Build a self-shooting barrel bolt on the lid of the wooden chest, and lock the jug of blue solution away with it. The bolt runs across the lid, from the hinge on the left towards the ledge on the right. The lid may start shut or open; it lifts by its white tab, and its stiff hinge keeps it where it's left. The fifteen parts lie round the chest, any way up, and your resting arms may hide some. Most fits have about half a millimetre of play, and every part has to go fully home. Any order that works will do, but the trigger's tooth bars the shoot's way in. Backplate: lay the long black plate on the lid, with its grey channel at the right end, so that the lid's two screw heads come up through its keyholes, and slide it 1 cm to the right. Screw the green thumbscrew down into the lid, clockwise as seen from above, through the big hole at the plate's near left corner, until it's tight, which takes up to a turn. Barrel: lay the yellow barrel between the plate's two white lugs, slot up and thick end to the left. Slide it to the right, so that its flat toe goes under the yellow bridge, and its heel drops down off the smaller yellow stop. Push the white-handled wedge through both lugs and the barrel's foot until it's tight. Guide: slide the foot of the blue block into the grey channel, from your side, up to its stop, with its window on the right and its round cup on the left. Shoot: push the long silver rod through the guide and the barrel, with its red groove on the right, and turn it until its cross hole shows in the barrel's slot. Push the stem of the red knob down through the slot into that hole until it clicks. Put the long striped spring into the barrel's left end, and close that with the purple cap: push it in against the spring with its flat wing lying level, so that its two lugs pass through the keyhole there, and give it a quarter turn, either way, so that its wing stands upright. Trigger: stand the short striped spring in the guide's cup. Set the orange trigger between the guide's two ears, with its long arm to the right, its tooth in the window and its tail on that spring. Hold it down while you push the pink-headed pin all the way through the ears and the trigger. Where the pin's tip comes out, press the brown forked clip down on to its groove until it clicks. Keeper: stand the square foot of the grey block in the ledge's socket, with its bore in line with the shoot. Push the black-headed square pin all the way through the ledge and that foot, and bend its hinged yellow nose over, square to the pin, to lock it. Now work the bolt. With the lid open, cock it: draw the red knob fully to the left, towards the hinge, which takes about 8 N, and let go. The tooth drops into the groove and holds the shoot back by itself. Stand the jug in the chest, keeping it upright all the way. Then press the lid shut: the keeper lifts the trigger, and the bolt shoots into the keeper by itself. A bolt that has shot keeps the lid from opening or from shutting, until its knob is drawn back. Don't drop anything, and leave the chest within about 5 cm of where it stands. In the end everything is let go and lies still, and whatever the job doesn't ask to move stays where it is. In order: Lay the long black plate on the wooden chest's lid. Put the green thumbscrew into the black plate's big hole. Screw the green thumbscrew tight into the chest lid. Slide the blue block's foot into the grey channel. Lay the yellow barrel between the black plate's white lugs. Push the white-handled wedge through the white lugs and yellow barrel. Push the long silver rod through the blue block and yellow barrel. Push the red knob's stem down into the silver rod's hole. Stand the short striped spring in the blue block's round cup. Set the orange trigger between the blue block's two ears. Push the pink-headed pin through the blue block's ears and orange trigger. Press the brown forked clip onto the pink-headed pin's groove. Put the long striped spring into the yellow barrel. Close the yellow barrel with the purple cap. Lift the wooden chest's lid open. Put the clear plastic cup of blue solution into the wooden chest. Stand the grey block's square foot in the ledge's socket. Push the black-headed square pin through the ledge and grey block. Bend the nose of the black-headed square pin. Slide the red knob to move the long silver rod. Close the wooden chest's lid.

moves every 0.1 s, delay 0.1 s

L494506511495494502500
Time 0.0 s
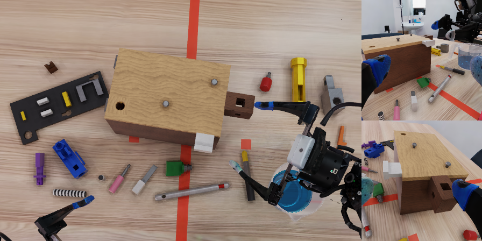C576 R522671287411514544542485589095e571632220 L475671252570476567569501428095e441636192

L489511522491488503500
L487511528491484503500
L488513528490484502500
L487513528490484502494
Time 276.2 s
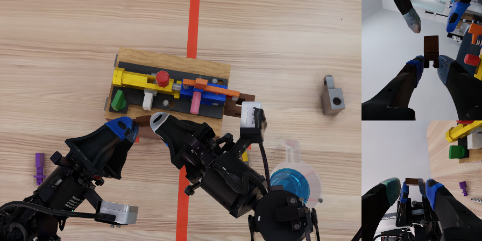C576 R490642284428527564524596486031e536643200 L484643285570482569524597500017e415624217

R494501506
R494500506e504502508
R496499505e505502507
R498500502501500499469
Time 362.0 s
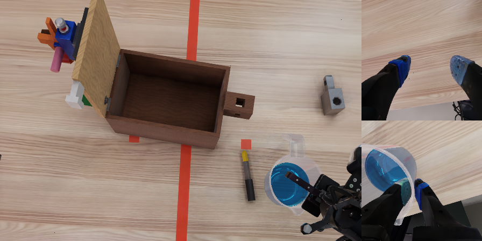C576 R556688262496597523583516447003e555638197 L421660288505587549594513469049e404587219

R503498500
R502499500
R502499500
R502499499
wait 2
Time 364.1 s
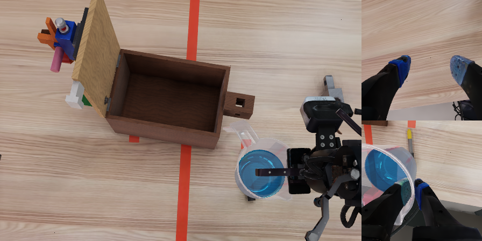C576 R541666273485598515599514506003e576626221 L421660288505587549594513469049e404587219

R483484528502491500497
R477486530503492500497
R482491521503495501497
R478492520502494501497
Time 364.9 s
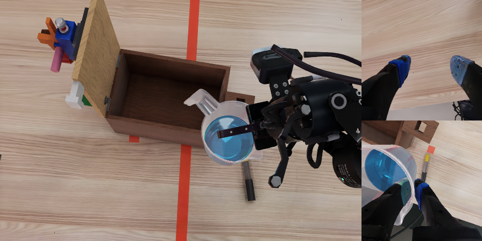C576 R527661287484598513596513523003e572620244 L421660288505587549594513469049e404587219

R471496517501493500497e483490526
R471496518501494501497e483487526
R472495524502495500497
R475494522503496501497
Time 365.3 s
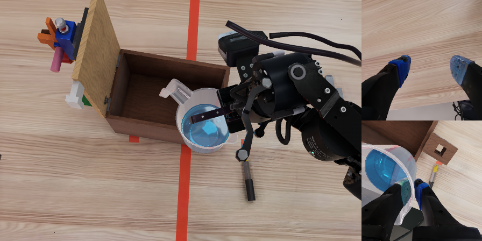C576 R517661294484598512595512530003e565617252 L421660288505587549594513469049e404587219

R477496520501494501497
R481498521500493501497e482486519
R481497521501495502497e484484517
R487495516502496500497
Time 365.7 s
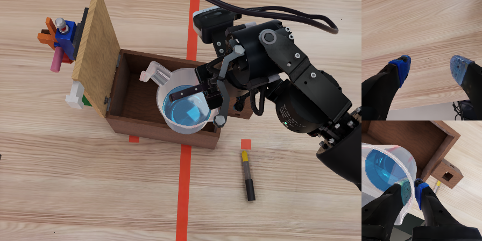C576 R510662301482598510592513537003e558615258 L421660288505587549594513469049e404587219

R491496514502496500497
R492498513501495501497
R493498513501496501497
R493497511501497500497
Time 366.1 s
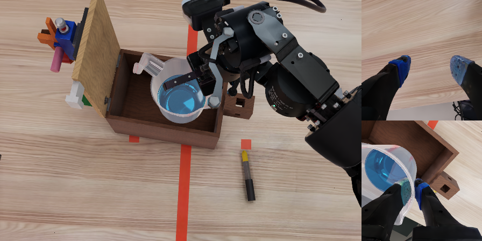C576 R509662306482598510590513542003e555613261 L421660288505587549594513469049e404587219

R493497509501497501497
R493498509501497501497
R494498509501497501497
R493497509501497501497
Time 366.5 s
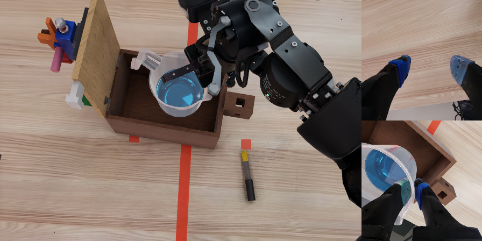C576 R508662309482598509589513545003e552612262 L421660288505587549594513469049e404587219

R494497506
R495497503
R496497502
R496497502
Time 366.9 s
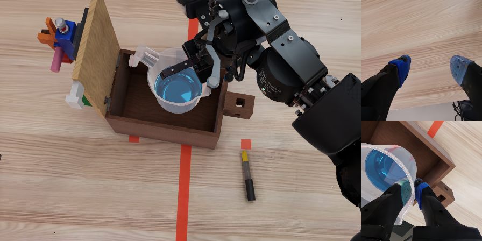C576 R507662310481598509588513546003e551611263 L421660288505587549594513469049e404587219

R497497502
R496497502
R497498502
R498499501
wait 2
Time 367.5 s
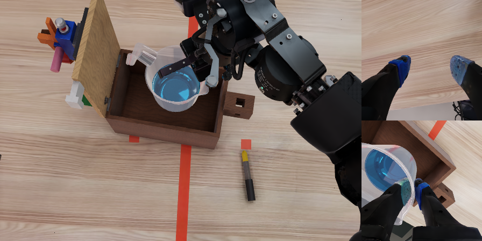C576 R507661310481598509588513546003e550612263 L421660288505587549594513469049e404587219

hold
R501514499
R501528499500500499497
R502537497
R501539494
R500524495
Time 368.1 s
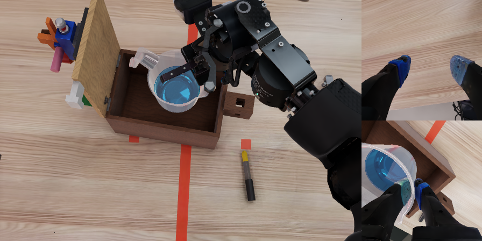C576 R507672311481598511588512546003e548614262 L421660288505587549594513469049e404587219

R500521495
R499521499
R500522497
R500515495
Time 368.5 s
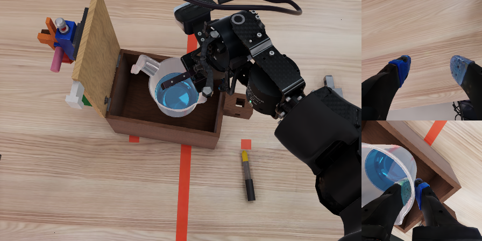C576 R507679311481598511588512546003e546617262 L421660288505587549594513469049e404587219

R499513496
R500513498e493509495
R501512497e493509495
R498512495
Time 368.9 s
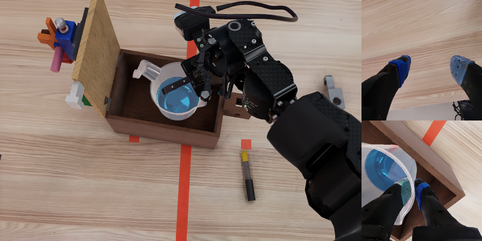C576 R507683312482598511588511546003e544619261 L421660288505587549594513469049e404587219

R499511495
R499510497
R500510498
R500508498
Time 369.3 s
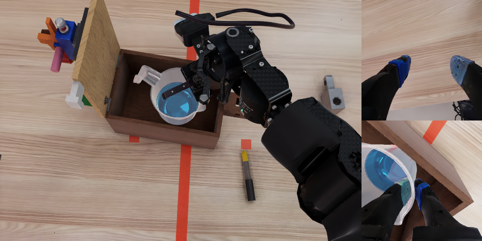C576 R507686311481598510588512546003e542620260 L421660288505587549594513469049e404587219

R500506497
R499504497
R500503497
R500503497
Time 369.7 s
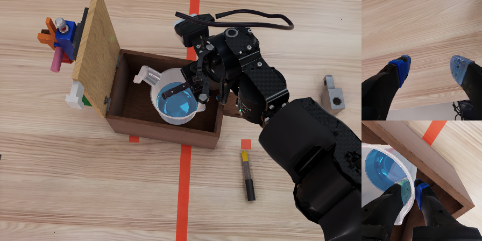C576 R507687311481598510588512546003e541621260 L421660288505587549594513469049e404587219

R501503497
R501503498
R501502498
hold
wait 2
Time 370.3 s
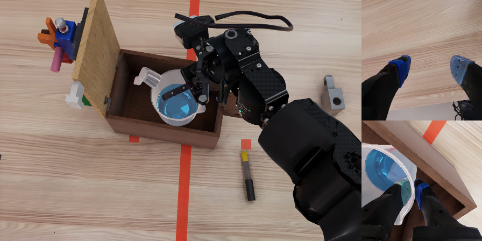C576 R507688310482598510588512546003e541621260 L421660288505587549594513469049e404587219

hold
R501502500
R500505500
R501506500
R499506499
R500500500
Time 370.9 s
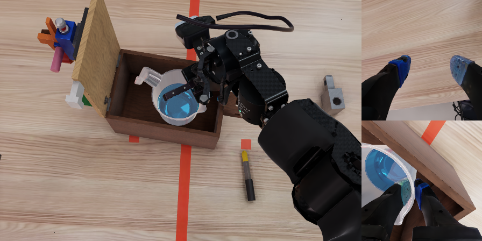C576 R507688311481598510588512546003e541621260 L421660288505587549594513469049e404587219

R500500500
R501500499
hold
hold
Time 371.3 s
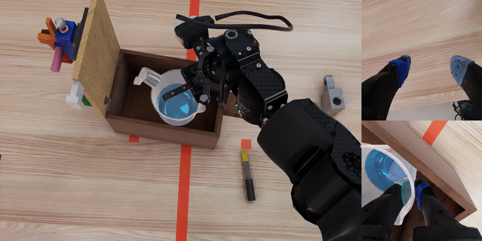C576 R507688310481598510587512547003e541621260 L421660288505587549594513469049e404587219

R502501500
R502500500
R502500500500500500514
R502500499499500500510
R504488499500500500506
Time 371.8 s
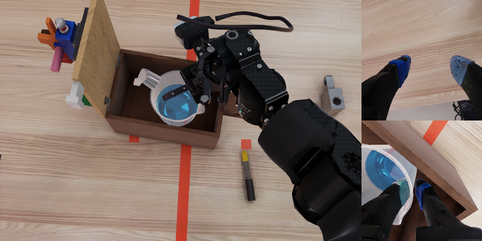C576 R507688310481598510588513547013e542621260 L421660288505587549594513469049e404587219

R505477499
R507473499
R508471500
R514474504502502500500
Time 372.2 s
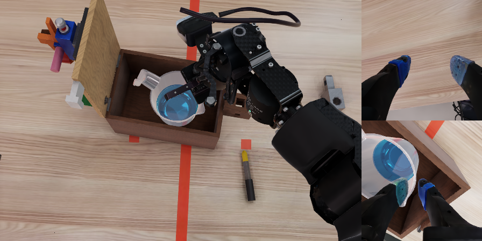C576 R508679308481598509587513547013e548620259 L421660288505587549594513469049e404587219

R520478507503503500500
R531489509503505500500
R537498509504507500500
R537504508504507500500
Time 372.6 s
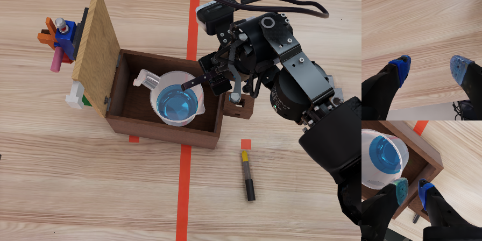C576 R518674312481597515590511542013e555618257 L421660288505587549594513469049e404587219

R535508503505506500508
R536512500505506500508
R539514498505506500505
R539515497505507499510
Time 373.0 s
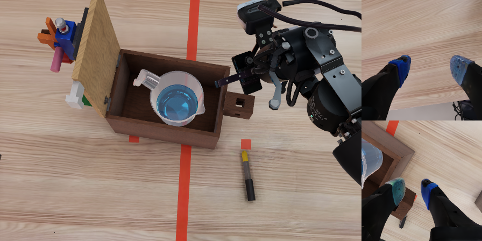C576 R531677313481595524593510535020e563619252 L421660288505587549594513469049e404587219

R538516495504507499509
R537516494504506499505
R525510495502503499500
R524510493502503499509
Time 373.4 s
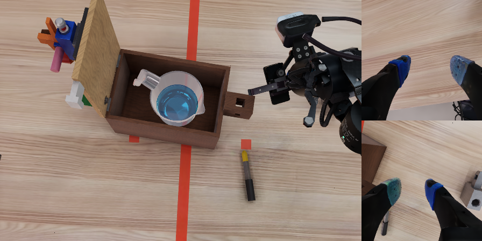C576 R545682311485594531596506527029e570620246 L421660288505587549594513469049e404587219

R528510494504505500509
R536514490503507499505
R538514487504506499509
R536513486505506499508
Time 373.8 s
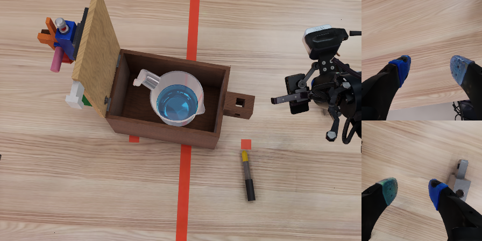C576 R556686309488591539598504521042e574620240 L421660288505587549594513469049e404587219

R534512485504506499500
R522508489502504499500
R517508491501503499500
R514508494503503500500
